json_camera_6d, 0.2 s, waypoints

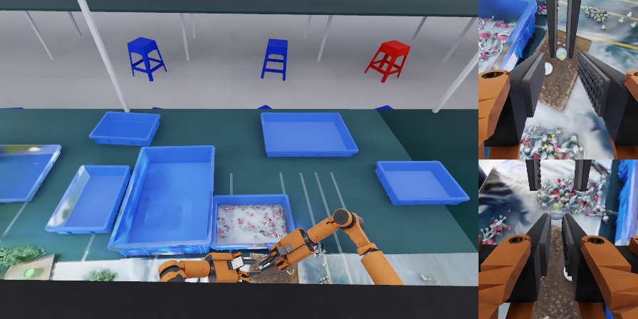R 91 376 804, -65 63 42, -29 -72 63, 10. L 50 372 782, 70 30 65, 30 71 -64, 30. Base. Camera 971, 2 -67 -74
{"right": {"position": [0.091, 0.376, 0.804], "rotation": [-0.697, -0.291, -0.655, -0.293, -0.718, 0.631], "gripper": 0.010}, "left": {"position": [0.050, 0.372, 0.782], "rotation": [0.652, -0.643, -0.402, 0.301, 0.707, -0.640], "gripper": 0.030}, "base": [0.000, 0.000, 0.000]}

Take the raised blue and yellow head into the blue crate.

{"right": {"position": [0.085, 0.374, 0.800], "rotation": [-0.698, -0.292, -0.654, -0.292, -0.718, 0.632], "gripper": 0.000}, "left": {"position": [0.046, 0.370, 0.786], "rotation": [0.651, -0.644, -0.403, 0.303, 0.707, -0.639], "gripper": 0.030}, "base": [0.000, 0.000, -0.001]}
